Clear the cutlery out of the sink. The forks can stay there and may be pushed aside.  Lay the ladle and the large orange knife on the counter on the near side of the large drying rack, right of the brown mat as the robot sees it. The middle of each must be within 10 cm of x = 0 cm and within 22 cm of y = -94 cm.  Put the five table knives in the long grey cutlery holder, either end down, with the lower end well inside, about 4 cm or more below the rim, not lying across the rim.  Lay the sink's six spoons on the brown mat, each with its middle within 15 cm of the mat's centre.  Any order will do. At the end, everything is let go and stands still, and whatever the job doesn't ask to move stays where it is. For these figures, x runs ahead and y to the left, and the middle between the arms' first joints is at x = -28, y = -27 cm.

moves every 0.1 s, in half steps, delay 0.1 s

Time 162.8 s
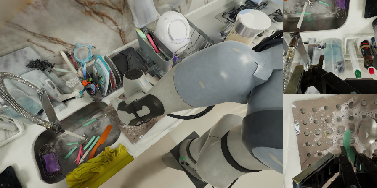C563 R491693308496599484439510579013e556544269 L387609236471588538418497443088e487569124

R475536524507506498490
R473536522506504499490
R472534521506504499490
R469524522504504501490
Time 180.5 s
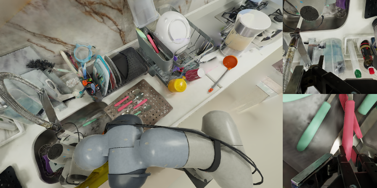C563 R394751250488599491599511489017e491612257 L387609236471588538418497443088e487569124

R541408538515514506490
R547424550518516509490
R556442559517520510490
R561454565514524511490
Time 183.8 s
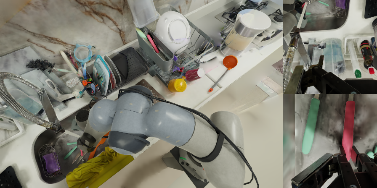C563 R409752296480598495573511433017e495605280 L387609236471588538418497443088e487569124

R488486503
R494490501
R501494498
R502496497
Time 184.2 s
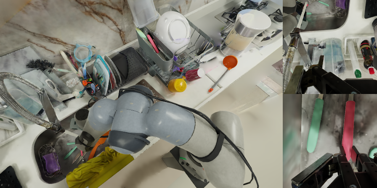C563 R406751297478597494573513433017e495605280 L387609236471588538418497443088e487569124

R504496498
R504496498
R504496498
R504496498
R504498498
R504496498
R503496500
R503496500
R503496500500500500514
R503496500500500500514
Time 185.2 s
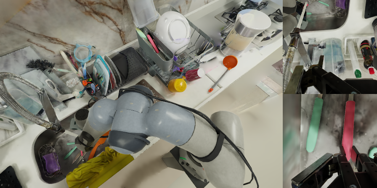C563 R406751296478597494573512433017e495605280 L387609236471588538418497443088e487569124

R503498500500500500514
R506498499501500498505
R506500499
R506500499
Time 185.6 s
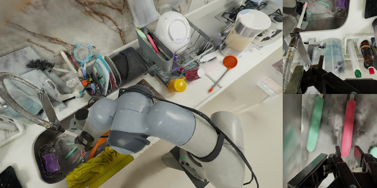C563 R406751296478597494573512433031e495605280 L387609236471588538418497443088e487569124

hold
hold
hold
hold
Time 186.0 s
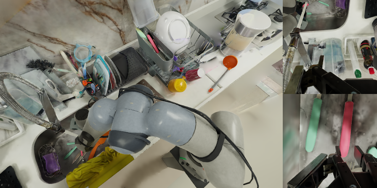C563 R407750296479597494573512433031e495604280 L387609236471588538418497443088e487569124

hold
R499480502
R499458502
R492454481492520504500
R484458461484540505500
R463466432466568509500
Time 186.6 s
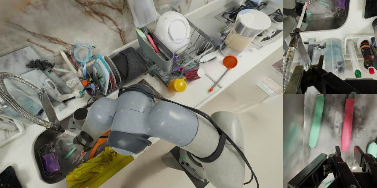C563 R406746295477597494571512430031e495602279 L387609236471588538418497443088e487569124

R443472413452588514500
R424470418450592523500
R413466435456590529500
R416480465468572526500
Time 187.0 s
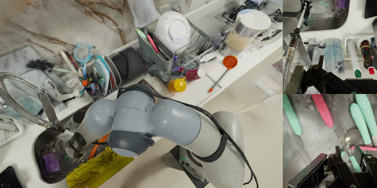C563 R398740282466593485537499407031e496599279 L387609236471588538418497443088e487569124

R425498484479554522500
R446512499488536513500
R457518508493524510500
R466518515495516506500
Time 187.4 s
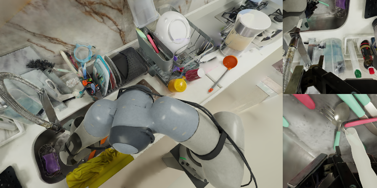C563 R391736276455588485516491402031e496601280 L387609236471588538418497443088e487569124

R471516516495512506500
R473512512497510508500
R475512514498510506500
R479512512496508505500
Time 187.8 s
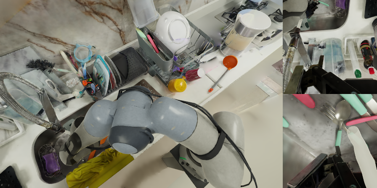C563 R390737277454588486513491401031e495603280 L387609236471588538418497443088e487569124

R484510508498506503500
R489504504
R494500501
R498496499
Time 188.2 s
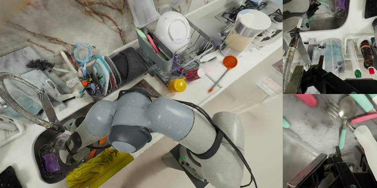C563 R388739278452587487510490401031e495606281 L387609236471588538418497443088e487569124

R502494497
R504496498
R506496499
R506496499
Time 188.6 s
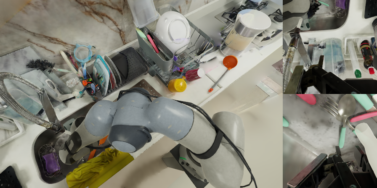C563 R387739278451586487509490401031e495607281 L387609236471588538418497443088e487569124

R506496499
R506498499
R506496499
R506496499
R494516498500500500493
R484536495500500500493
R473554492500500500494
R462570491
R459568492
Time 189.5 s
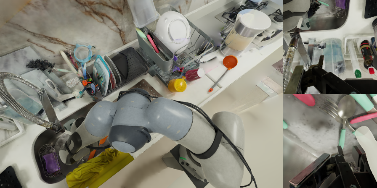C563 R387741278452586486509489401024e494609280 L387609236471588538418497443088e487569124

R460560493
R465548496
R470538497
R471532498
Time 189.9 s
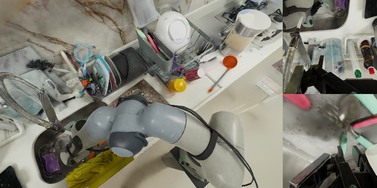C563 R384748277451586486508489401024e492616278 L387609236471588538418497443088e487569124

R474530498
R474530498
R477532498
R480528497
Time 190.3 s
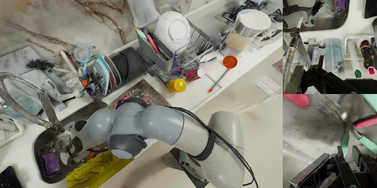C563 R382750277451586486508489401024e492619277 L387609236471588538418497443088e487569124

R484524498
R487520498
R487516498
R487516498
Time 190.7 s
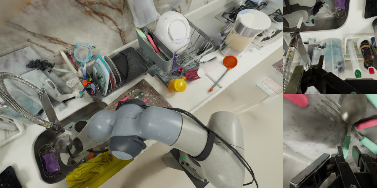C563 R381751276451586486508489401024e492621276 L387609236471588538418497443088e487569124

R488516499
R488516499
R493512500
R496506499
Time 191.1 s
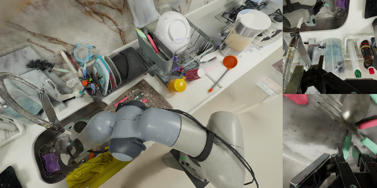C563 R380752276451586486509490401024e491623275 L387609236471588538418497443088e487569124

hold
hold
hold
hold
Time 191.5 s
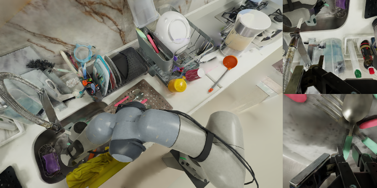C563 R379753276451586487509490401024e491624275 L387609236471588538418497443088e487569124

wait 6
R503500502501500498476
R503500502501500498476
R503500500501500498478
R502498497498500499490
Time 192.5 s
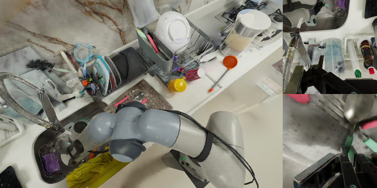C563 R379753277451586487509490401011e491624275 L387609236471588538418497443088e487569124

R502500497498500499490
R502500497500498500490
R502500497
R502500497
R502498497
R502500497
R502500497
R502498497
R502498497
R502500497
R502500497
R502498497
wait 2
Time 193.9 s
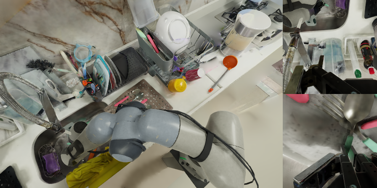C563 R379753276451586487510490401011e491624275 L387609236471588538418497443088e487569124

hold
hold
R499500504
R499500504
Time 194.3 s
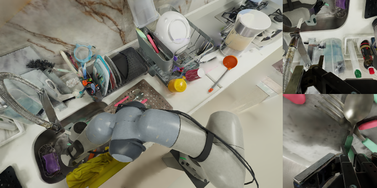C563 R380753276452586486510490401011e491624275 L387609236471588538418497443088e487569124

R498500506
R502480504496500499490
R506462505491498498490
R515444504488496499490
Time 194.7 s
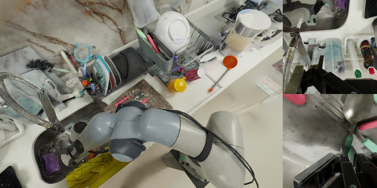C563 R380753276452586486510489401011e492623276 L387609236471588538418497443088e487569124

R522428504490494500490
R538424503493494500490
R552426501496494499490
R566430499498494496490
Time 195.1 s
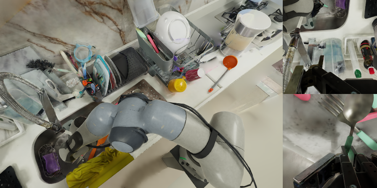C563 R383745276452585480513485402011e494615282 L387609236471588538418497443088e487569124

R573434502499494494490
R576436505502494491490
R578436506502494491490
R581434508503494490490
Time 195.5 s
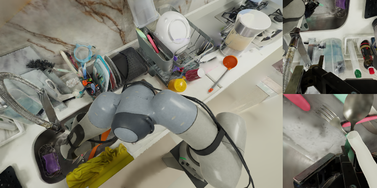C563 R392737276455587477516483403011e498603287 L387609236471588538418497443088e487569124

R582434507501494488490
R593426509499492484490
R602416511499492482490
R623398519498490479490
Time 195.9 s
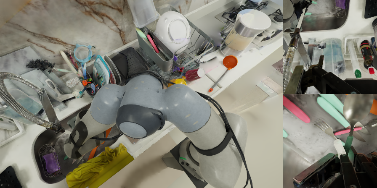C563 R405729275462589475520482404011e504589288 L387609236471588538418497443088e487569124

R640382527500488477490
R651368535500488477490
R654358541500488477490
R657360547499486482490
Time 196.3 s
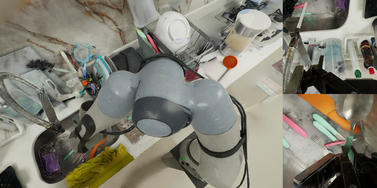C563 R424715277474592471527477406011e516571286 L387609236471588538418497443088e487569124

R656366552498486486490
R659382559497482498490
R658396563495482506490
R655412566491482518490
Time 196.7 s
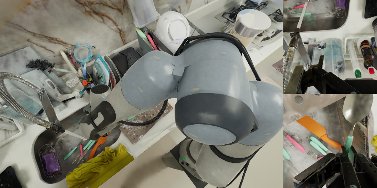C563 R451698285486593466535473410011e535554280 L387609236471588538418497443088e487569124

R651424568490482527490
R645434571489484534490
R639442574490486540490
R616454569494490541490
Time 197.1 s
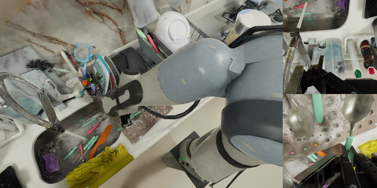C563 R479692294482589458549471418011e552546273 L387609236471588538418497443088e487569124

R592466564497492540490
R548492549499496532490
R514516538501500526490
R483522530501504518490
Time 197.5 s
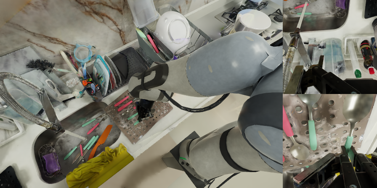C563 R499691301472584453558476422011e559543271 L387609236471588538418497443088e487569124

R468528526500504513490
R462530531501506508490
R459532534501506508490
R455530536502506507490
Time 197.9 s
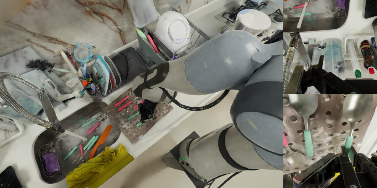C563 R502696300470582452560478423011e558544274 L387609236471588538418497443088e487569124

R454530538502508507490
R450520540502508507490
R450510540504508508490
R450502540504508508490
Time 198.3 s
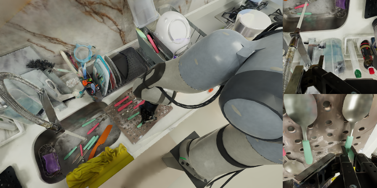C563 R503700299470582452560477424011e556546278 L387609236471588538418497443088e487569124

R450498540504508508490
R450496540504508508490
R450496540504506508490
R456498535504504505490
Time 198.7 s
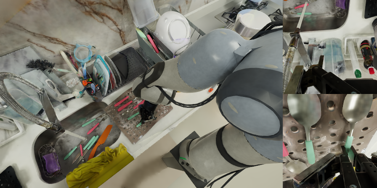C563 R501700301468582453560479423011e555546280 L387609236471588538418497443088e487569124

R469502524
R483504512
R495504504
hold
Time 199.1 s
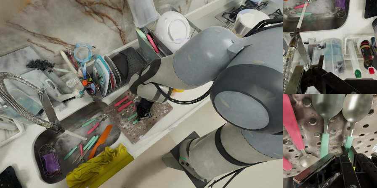C563 R496700304466582454559481422011e554547282 L387609236471588538418497443088e487569124

R506496499
R503494500
R503494500
R502494497
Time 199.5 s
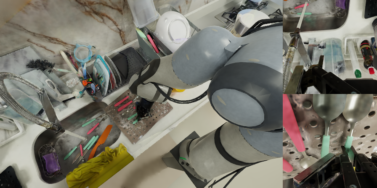C563 R496701305466582454559480422011e553547283 L387609236471588538418497443088e487569124

R502494497
R502494497
R502494497
R504494498
R504494498500500500514
R504494498500500500512
R504494498500500500512
R504496498
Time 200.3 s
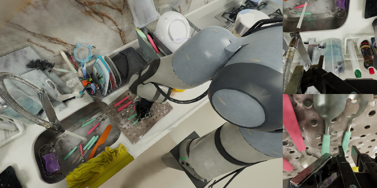C563 R496701305465582454559481422022e553547282 L387609236471588538418497443088e487569124

R504496495
R502498497
hold
hold
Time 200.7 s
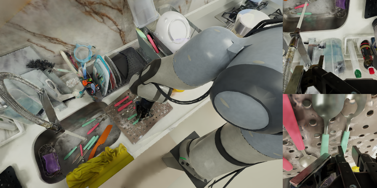C563 R496700305465582454559481421023e554547282 L387609236471588538418497443088e487569124

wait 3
R500480500
R500458500
R479452494507492498500
R460452487514484495500
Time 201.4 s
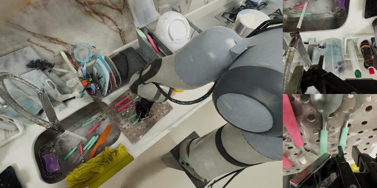C563 R495698304465581453560481422023e555546280 L387609236471588538418497443088e487569124

R430466473522474491500
R407482461526464489500
R393500460530460490500
R385514464532460491500
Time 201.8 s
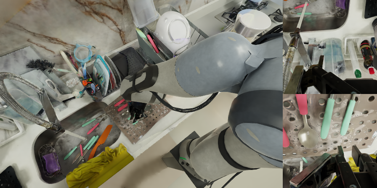C563 R487692300473586457569486429023e555545273 L387609236471588538418497443088e487569124

R387526468529462494500
R389538472527462498500
R388550473524464498500
R388556473523464500500
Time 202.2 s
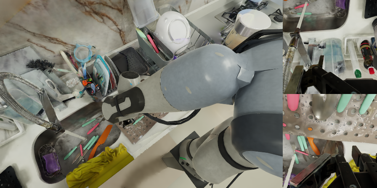C563 R472691293483593468583496444023e551545271 L387609236471588538418497443088e487569124

R384562471522466501500
R384566465520466503500
R383568463520466507500
R386572462520466507500
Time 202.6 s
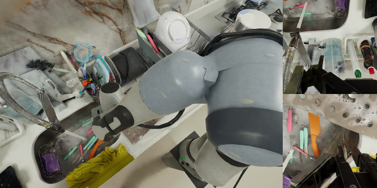C563 R459696288488597477592502461023e542549275 L387609236471588538418497443088e487569124

R389576462520466510500
R390580463520466510500
R392586461522466511500
R390592460523464512500
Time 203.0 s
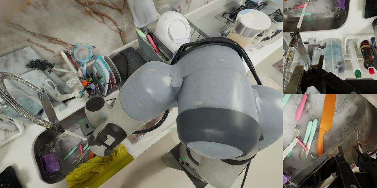C563 R446703282487598487597510480023e531555276 L387609236471588538418497443088e487569124

R392592457523466510500
R395592457521468508500
R398588456521470506500
R400584460521470506500
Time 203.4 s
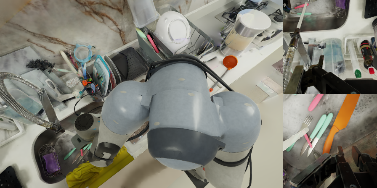C563 R433711275484599496599516499023e519563272 L387609236471588538418497443088e487569124

R406580462519472502500
R409578465517474500500
R414576465517478498500
R418576466518478493500
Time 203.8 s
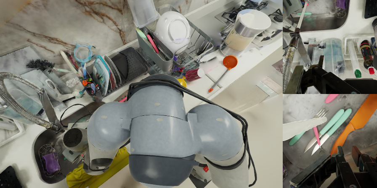C563 R421718269483598502597517515023e509571265 L387609236471588538418497443088e487569124

R419576465514480491500
R419576465514480488500
R424578471510482487500
R430578477508484486500
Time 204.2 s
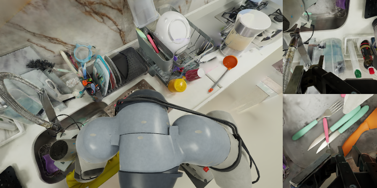C563 R411723262487599507596511526023e503579260 L387609236471588538418497443088e487569124

R436580485504484485500
R444580485499484484500
R453576490495486484500
R460572493492490484500
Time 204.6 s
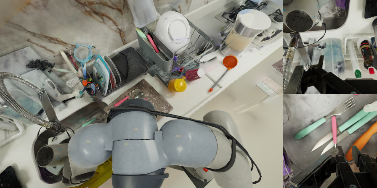C563 R403727260493599509595504531023e498588259 L387609236471588538418497443088e487569124

R472564497493492490500
R480556497493494492500
R489550494494496495500
R496544492495496496500
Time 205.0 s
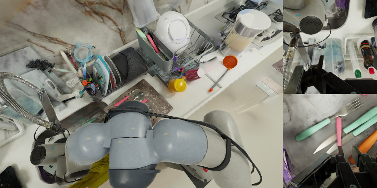C563 R400731260498600508594499533023e495594261 L387609236471588538418497443088e487569124

R499542492494496498500
R500540493495496496500
R499538494495496496500
R498530499
